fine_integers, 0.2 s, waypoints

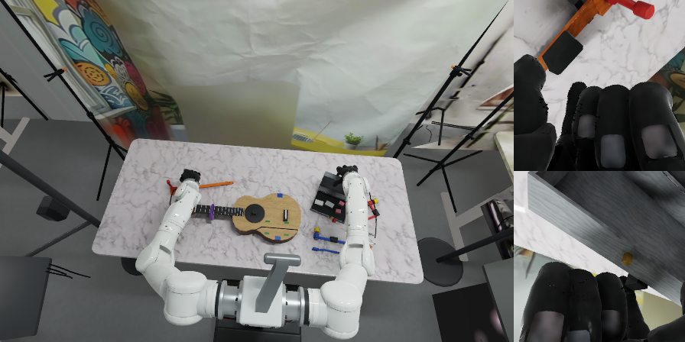R 636 -376 131, 5 34 -94, -94 34 7, 65, tips -7 -112 216, 12 -187 210, 12 -122 113, 25 -126 115, 25 -115 98. L 576 402 88, -4 14 -99, 97 26 0, 37, tips -20 144 193, -8 182 197, -9 130 109, -4 126 98, 9 126 85. Camera -80 13 1416, 50 3 -87, 7 -100 0
63649,-37603,13085,-16385,23656,3733,6477,-730,-11188,21626,1247,-18692,20981,1235,-12182,11273,2527,-12577,11479,2507,-11498,9796,57600,40218,8838,-18352,-23940,-1342,3668,-1992,14363,19318,-786,18187,19719,-857,13006,10889,-392,12637,9762,858,12572,8507

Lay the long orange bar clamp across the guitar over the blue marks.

64063,-37795,13000,-16284,23770,3949,6753,-662,-11244,21616,1280,-18652,20967,1234,-12182,11272,2527,-12577,11478,2506,-11499,9796,58495,41319,7432,-18158,-23497,-1966,3551,-1994,14358,19321,-787,18189,19720,-858,13006,10889,-391,12637,9763,858,12572,8507
